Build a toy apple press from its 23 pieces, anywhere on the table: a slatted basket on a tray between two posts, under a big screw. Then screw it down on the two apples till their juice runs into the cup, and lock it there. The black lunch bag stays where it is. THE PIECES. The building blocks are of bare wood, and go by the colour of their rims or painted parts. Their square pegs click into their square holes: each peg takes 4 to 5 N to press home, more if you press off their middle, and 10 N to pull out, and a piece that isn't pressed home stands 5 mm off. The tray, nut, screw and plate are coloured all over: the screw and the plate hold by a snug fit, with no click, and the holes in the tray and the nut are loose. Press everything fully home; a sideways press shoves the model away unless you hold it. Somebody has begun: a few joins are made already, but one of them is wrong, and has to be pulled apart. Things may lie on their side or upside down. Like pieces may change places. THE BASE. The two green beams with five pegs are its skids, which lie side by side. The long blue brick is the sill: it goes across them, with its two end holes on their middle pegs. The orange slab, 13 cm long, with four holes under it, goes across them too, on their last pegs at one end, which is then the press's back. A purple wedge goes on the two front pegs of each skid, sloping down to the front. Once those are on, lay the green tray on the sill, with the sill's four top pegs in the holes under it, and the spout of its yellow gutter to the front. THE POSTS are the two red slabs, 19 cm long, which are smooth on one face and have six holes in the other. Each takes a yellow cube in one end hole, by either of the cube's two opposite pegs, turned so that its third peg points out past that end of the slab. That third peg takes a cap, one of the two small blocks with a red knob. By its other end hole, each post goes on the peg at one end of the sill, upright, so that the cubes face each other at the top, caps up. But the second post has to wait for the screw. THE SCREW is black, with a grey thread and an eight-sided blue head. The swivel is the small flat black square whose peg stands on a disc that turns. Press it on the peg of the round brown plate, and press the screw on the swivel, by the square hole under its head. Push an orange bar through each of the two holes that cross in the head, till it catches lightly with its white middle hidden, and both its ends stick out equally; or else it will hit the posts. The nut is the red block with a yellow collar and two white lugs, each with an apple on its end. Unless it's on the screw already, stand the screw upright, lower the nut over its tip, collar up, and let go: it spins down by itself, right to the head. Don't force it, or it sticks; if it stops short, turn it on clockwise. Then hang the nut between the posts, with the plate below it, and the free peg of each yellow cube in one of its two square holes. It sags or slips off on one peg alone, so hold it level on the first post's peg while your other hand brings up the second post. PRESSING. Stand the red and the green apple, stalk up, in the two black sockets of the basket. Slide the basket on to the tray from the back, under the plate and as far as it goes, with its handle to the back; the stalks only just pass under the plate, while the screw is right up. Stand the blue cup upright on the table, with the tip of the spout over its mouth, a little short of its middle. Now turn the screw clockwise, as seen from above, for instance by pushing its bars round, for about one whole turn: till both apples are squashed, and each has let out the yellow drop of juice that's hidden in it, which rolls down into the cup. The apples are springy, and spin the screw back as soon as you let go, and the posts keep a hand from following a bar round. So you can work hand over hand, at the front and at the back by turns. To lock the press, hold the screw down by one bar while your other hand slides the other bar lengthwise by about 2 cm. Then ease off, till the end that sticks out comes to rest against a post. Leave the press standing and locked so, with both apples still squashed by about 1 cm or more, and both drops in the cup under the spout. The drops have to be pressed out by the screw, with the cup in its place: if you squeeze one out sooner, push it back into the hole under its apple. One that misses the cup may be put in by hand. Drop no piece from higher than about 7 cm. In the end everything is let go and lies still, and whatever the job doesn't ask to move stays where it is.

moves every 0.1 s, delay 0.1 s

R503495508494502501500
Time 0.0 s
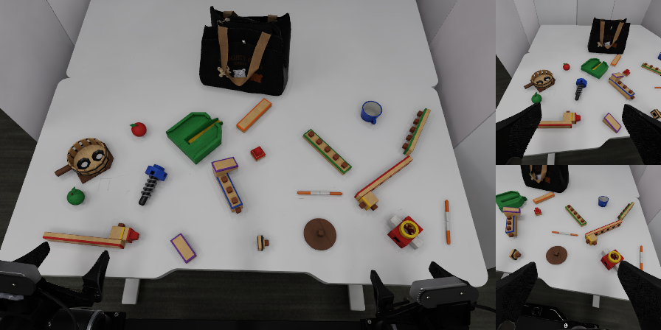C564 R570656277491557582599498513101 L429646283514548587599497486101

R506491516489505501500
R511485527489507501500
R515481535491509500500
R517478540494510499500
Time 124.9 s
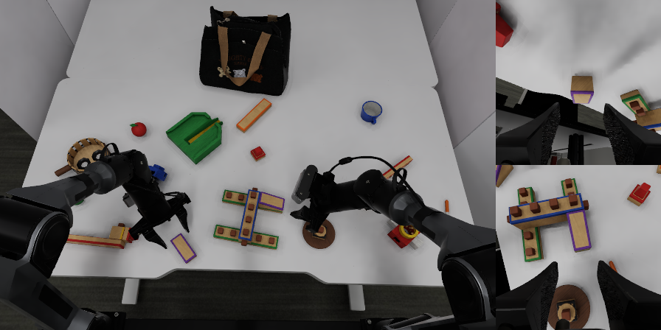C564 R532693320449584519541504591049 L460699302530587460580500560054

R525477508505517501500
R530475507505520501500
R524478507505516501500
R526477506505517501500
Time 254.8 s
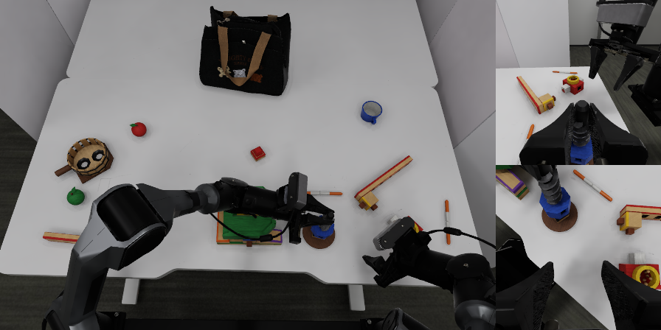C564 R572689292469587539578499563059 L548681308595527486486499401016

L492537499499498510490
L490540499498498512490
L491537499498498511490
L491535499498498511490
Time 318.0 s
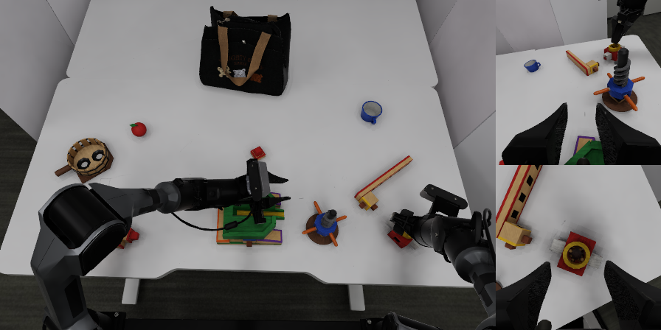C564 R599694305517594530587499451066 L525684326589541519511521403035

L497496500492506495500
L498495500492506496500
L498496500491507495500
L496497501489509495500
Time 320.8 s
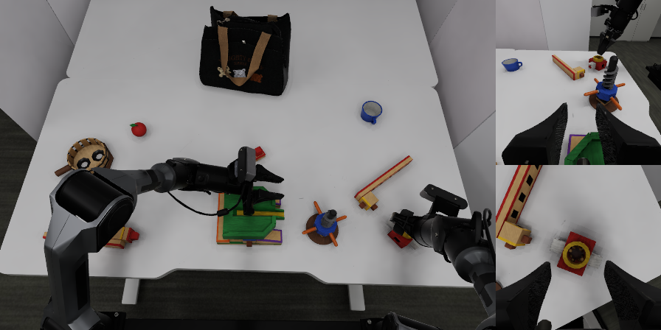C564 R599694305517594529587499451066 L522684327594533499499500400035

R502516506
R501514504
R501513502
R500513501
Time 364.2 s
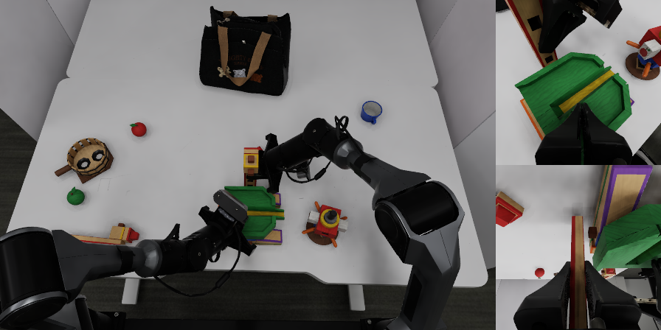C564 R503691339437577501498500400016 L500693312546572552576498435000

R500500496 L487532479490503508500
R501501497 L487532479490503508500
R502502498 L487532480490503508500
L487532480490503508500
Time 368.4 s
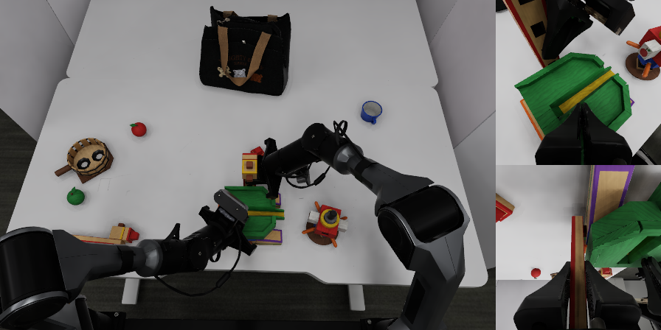C564 R503691336438578501499501400016 L500693312546572552576498435000

R499501494497499500490 L487532480490503508500
R499502495497499501490 L487532480490503508500
R499502495498498501490 L487532479490503508500
R498503486495497500490 L486532481491503508500
R497505477493495500490 L486531484492502508500
R497506469490494500490 L485530486493501507500
R496507461487492500490 L485528487493501507500
R495508455485491500490 L485527489494500507500
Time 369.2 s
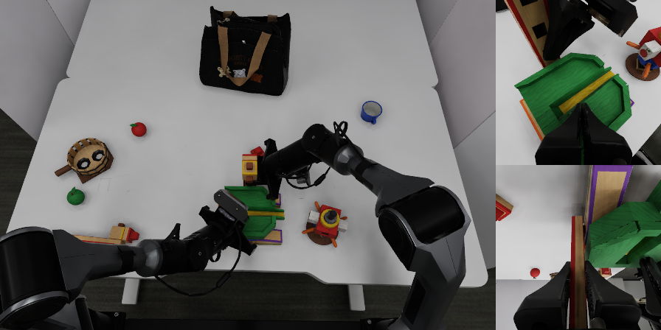C564 R503691335438578501499501400016 L500693312546572552576498435000

R495509450482489500490 L485526491495500507500
R495509452483489500490 L484527491494500508500
R495508453484489500490 L484528490494500508500
R495508453484489500490 L485528489494501508500
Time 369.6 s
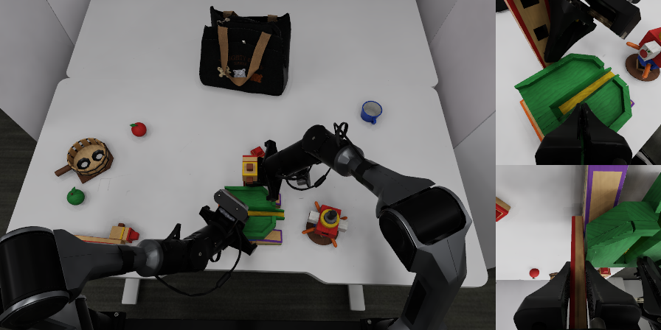C564 R503691334437578501499500400016 L501693312546571552576498435000

R495508454484489500490 L484528489494500507500
R495506465488492500490 L485530486492501508500
R496505474491494500490 L485531483491502508500
R496504477492494501490 L485532482492502508500
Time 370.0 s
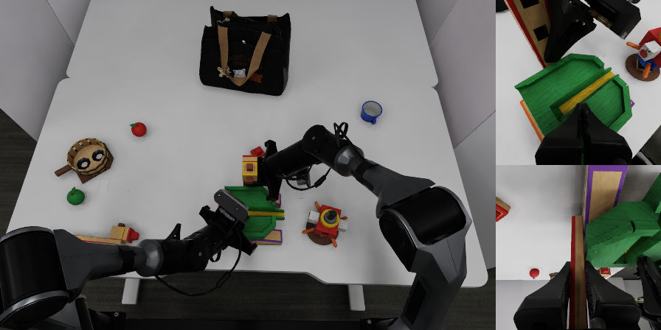C564 R503691334437578501499500400016 L501693312546571552576498435000

R497504482493495500490 L485532482491502508500
R498504486495496500490 L486532481491503508500
R498503489496497500490 L486532480491503508500
R499503492497498500490 L486533480490503508500
R499502494 L486533479490503509500
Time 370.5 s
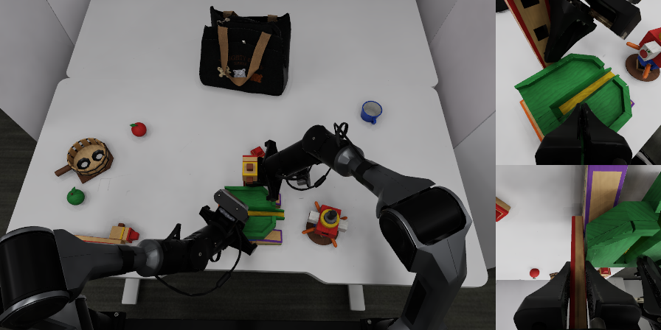C564 R503691334437578501499500400016 L501693312547571552576498435000

R499502497499499500490 L487533478490503509500
R500501500 L487533478490504509500
R500500503501500500490 L486534478490503508500
R500501502 L486533478489503508500
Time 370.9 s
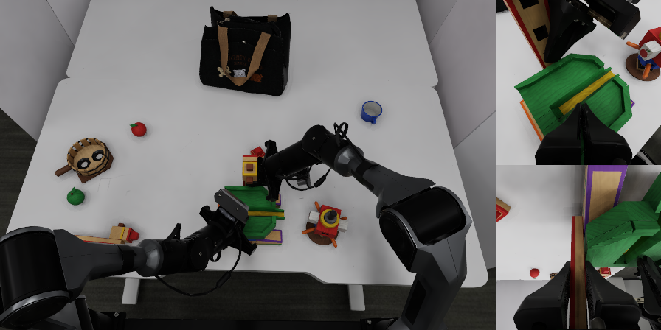C564 R503691334437578501499500400016 L501693312546571552576498435000

L486533478490503508500
L486533478490503508500
L486533478490503508500
L486533478490503508500
L486533478490503508500
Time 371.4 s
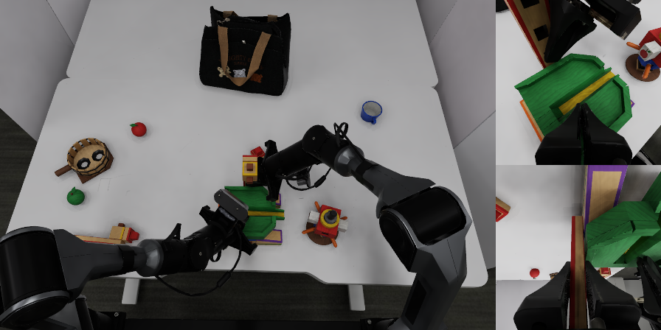C564 R503691334437578501499500400016 L501693312546571552576498436000

L486533478490503508500
L486533478490504509500
L486533478490504509500
R499500501500500500514 L490524484493503507500
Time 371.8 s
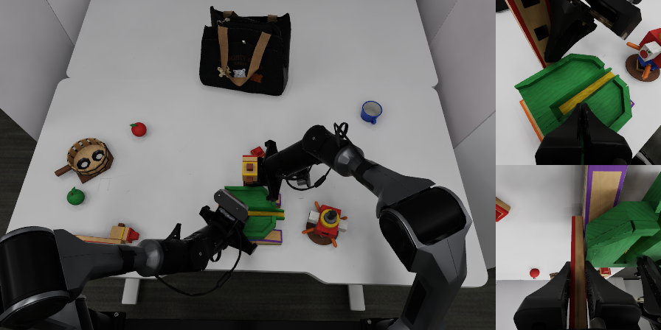C564 R503691334437578501499500400016 L501693312546571552576498436000

R499500501500500500508 L493514489496502505500
R508490501 L495506494498502503500
R517480501 L498499499501501501500
R524470501 L497492499502501500500
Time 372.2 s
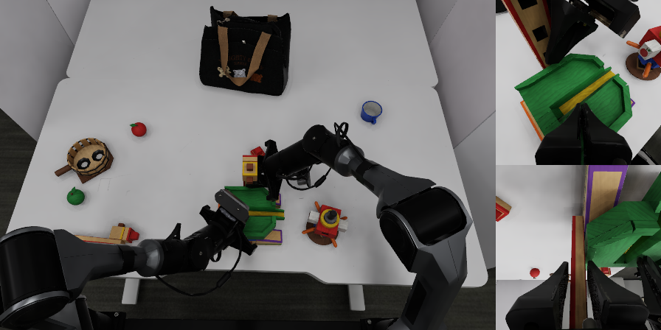C564 R503690335437578502499501400023 L501693312546572552576499435000

R529465499 L497485498503500499500
R531467498 L491475490
R533469496499500500500 L485469482501500499500
R537477493501501500500 L482473484498498497514
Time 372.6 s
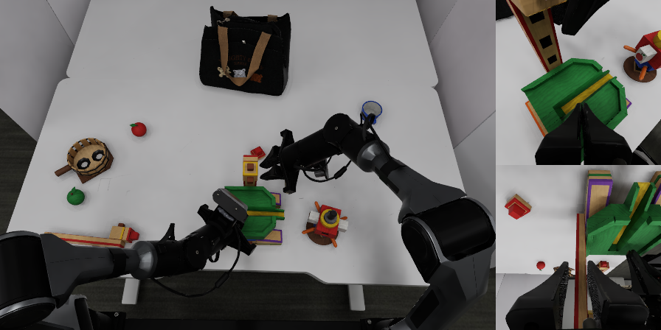C564 R512679335437578503498503400023 L499688311547570554576499435000

R540484489502502500500 L482482490495496495507
R539491487502502500500 L486488495493496494500
R539494483503502500508 L489493499492496493500
R539494481504502500508 L490497503491495491505
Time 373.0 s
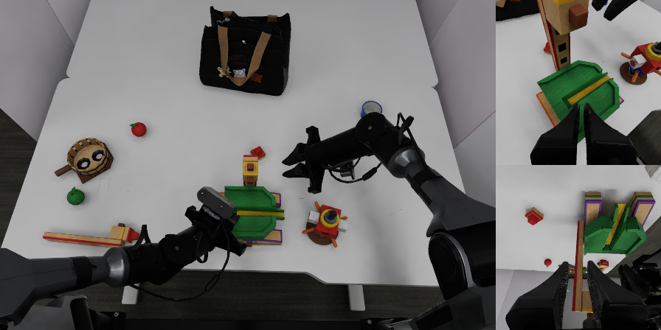C564 R525674333438578509494507400025 L495682309547571553579492439005

R538494480504502500500 L492499505491494490505
R536495478504503500505 L492499505490494490509
R535497475504503500505 L493498505491495490507
R533498473504503500500 L493498505491495490500
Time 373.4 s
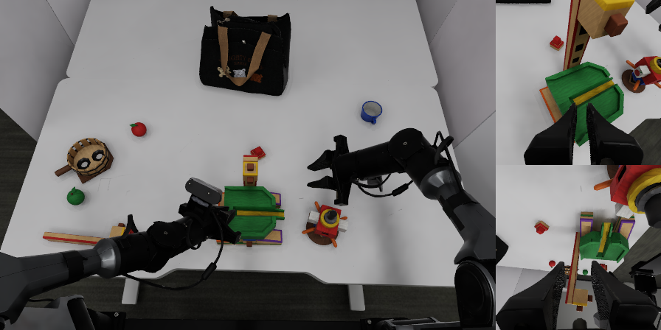C564 R538672327439578516490514401034 L492682312550572549583478449013

R531502471503504501500 L493498505491494489505
R529506468502505501500 L493498505490494489505
R527509468502505501500 L494497504490494489500
R525516471498505502510 L493498505490493488500
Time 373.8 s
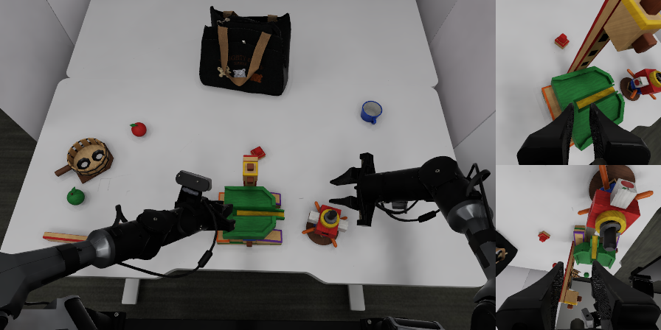C564 R549673318442577524485519403035 L490682316553571546583465458019

R524522475494506503510 L492499506489493489500
R521525477491506504505 L493499506490494489500
R518527480489507505500 L488507513492494496500
R517531482486507506500 L484515520496496505500
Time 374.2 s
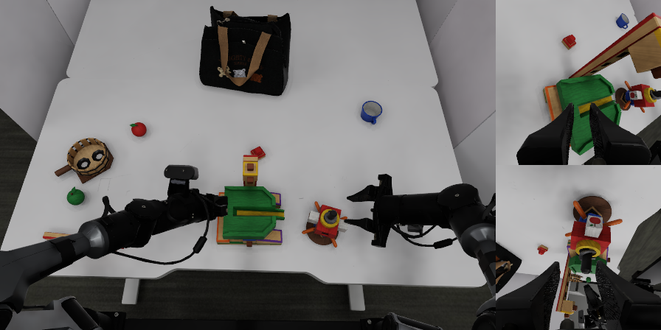C564 R558679310443578526477515404045 L487681319557570543582451472019

R514530485486507507500 L483518522498497508500
R507519489490504505500 L483517527503499512507
R501509493495502504500 L481517531507500516507
R498503495497500503500 L484512527507500514500
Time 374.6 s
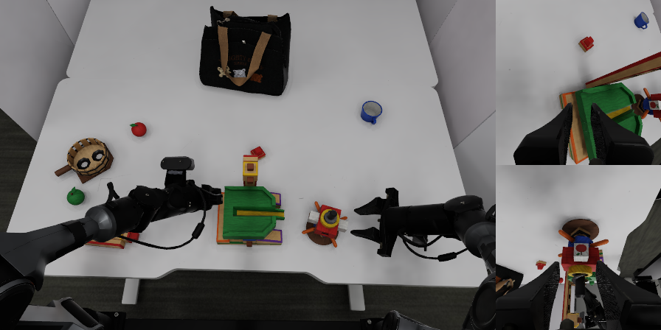C564 R563687307441578521470503405045 L482687327549575544587457476024

R498502496497500503500 L485509531510501514500
R498502496497500503500 L486507536512501515500
R497501496497500502500 L488505532511501513500
R497501496498500502500 L490503535513503512507
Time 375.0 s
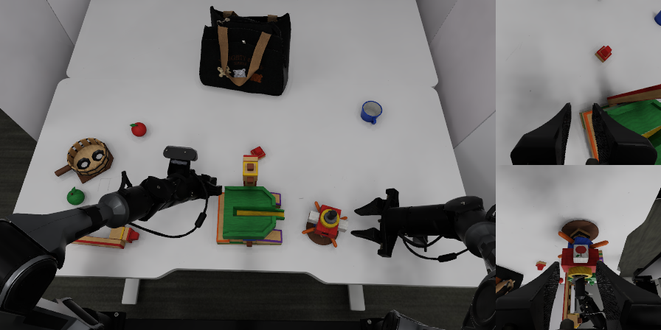C564 R563688307441578521470503405045 L478691337538577551592473472026

R497501496498500502500 L492502540515505512507
R497501496498500502500 L494500534514505510500
R497501496498500502500 L500498536516506508500
R497501496498500502500 L506496540518508506500
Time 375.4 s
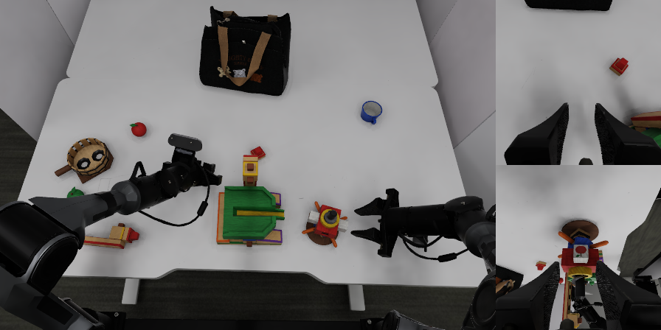C564 R563688307441578521470503405045 L476694348531574559593488465032

R497501497498500502500 L507495533515507504500
R498500498 L513494531516510502507
R498500498 L519494533517512501507
R498500498 L528496532517516499505
